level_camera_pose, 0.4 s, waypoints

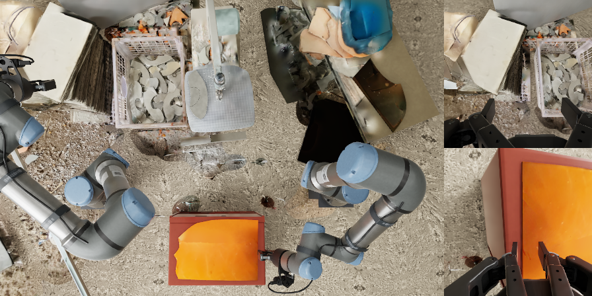R 200 1381 -257, -42 91 1, -91 -42 1, 31. L -612 1027 377, -1 88 48, 100 -1 4, 88. Camera 1736, 1 99 14, 100 -2 0
R550845186458591501409458501031 L347757344499588548600499504088

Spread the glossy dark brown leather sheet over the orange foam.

R538836222467593514416465541031
